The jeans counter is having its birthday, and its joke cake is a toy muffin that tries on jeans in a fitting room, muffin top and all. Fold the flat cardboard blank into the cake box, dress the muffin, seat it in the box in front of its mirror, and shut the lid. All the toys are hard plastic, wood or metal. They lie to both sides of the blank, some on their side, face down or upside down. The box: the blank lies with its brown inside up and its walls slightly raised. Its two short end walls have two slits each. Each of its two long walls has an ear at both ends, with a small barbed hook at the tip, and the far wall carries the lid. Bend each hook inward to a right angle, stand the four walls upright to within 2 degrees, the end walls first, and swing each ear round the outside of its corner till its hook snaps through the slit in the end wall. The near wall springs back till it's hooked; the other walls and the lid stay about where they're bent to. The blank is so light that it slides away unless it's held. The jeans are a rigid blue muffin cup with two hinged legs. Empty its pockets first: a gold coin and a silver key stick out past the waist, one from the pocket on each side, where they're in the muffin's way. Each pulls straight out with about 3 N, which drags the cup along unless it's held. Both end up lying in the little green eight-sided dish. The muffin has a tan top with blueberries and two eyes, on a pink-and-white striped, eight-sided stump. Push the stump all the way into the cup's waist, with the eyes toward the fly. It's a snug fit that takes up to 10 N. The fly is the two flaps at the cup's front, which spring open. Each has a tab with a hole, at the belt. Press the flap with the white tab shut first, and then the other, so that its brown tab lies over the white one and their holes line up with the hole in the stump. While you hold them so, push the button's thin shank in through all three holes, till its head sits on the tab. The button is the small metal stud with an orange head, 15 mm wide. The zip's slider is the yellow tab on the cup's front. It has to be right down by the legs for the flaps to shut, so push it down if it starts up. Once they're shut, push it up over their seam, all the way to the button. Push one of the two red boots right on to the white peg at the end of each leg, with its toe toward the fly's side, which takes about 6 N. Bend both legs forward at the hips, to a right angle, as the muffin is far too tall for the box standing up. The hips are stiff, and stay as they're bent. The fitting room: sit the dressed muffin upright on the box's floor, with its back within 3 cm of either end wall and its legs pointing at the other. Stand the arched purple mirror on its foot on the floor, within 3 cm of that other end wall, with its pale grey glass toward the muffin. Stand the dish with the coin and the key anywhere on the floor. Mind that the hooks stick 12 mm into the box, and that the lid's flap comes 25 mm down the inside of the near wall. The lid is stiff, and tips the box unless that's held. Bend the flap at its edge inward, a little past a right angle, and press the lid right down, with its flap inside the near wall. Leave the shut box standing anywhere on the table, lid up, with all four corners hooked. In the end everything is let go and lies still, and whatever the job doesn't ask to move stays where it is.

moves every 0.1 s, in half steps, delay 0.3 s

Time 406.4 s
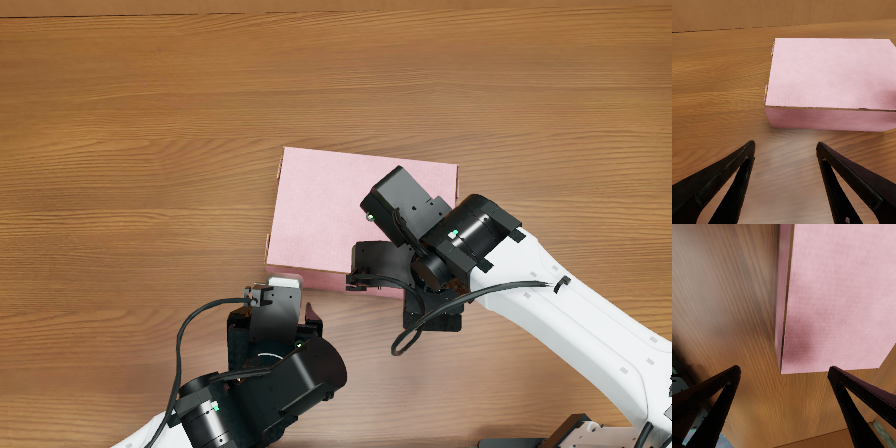C570 R532692297504599516503484599088 L485696289506564576600502491060

R497456528519502504500
R502466521515502504500
R502478517512502501500
R506492509506502499500
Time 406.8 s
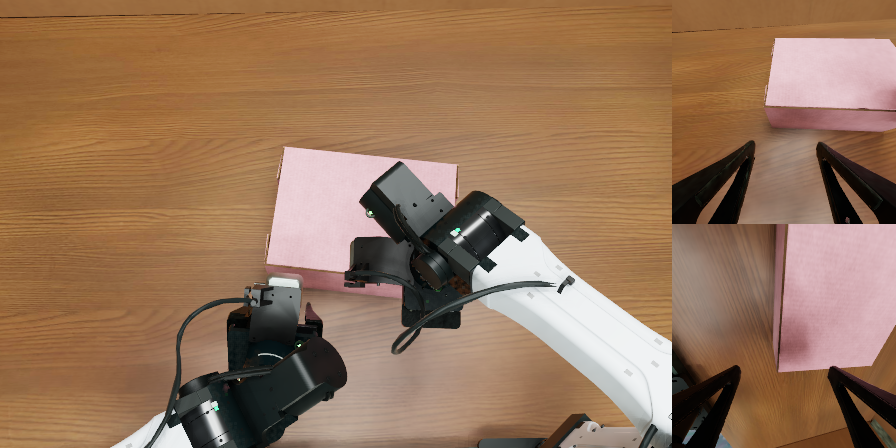C570 R531689298502598519503481598088 L485696289506564576600502491060

R504498505
R502498504
hold
hold
